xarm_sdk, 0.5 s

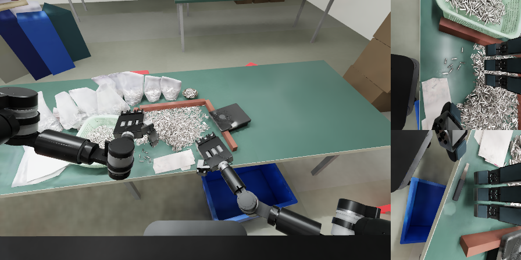R 473 -48 30, -4 -12 -99, -97 23 1, 41, tips -112 -64 132, -109 -112 129, -85 -130 126, -62 -150 123. L 538 209 135, -19 -13 -97, 66 71 -23, 81, tips -111 53 139, -134 143 137, -109 165 137, -84 183 130. Base. Camera 43 0 808, 63 0 -77, 0 -100 0
right.set_servo_cartesian([473.5, -47.7, 29.5, 179.3, -7.1, -103.4])
right.set_gripper_position(307)
right.move_thumb(-111.6, -63.6, 131.8)
right.move_index(-109.4, -111.9, 129.2)
right.move_middle(-85.1, -130.2, 126.5)
right.move_ring(-62.0, -149.8, 123.5)
left.set_servo_cartesian([537.6, 208.9, 135.5, -166.9, -3.0, 136.2])
left.set_gripper_position(603)
left.move_thumb(-111.0, 52.8, 139.3)
left.move_index(-133.7, 143.5, 137.4)
left.move_middle(-109.5, 164.5, 137.3)
left.move_ring(-84.3, 183.0, 129.7)
base.move(0.0, 0.0, 0.0)

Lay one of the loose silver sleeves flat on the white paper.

right.set_servo_cartesian([484.7, -78.0, 25.8, 190.6, -16.2, -86.1])
right.set_gripper_position(304)
right.move_thumb(-111.6, -63.3, 132.1)
right.move_index(-109.5, -112.1, 129.5)
right.move_middle(-85.2, -130.2, 125.9)
right.move_ring(-61.8, -149.6, 124.1)
left.set_servo_cartesian([537.4, 209.0, 135.6, -166.9, -3.1, 136.2])
left.set_gripper_position(600)
left.move_thumb(-111.0, 52.5, 139.4)
left.move_index(-134.0, 143.9, 137.3)
left.move_middle(-109.1, 164.1, 137.5)
left.move_ring(-84.4, 183.1, 129.7)
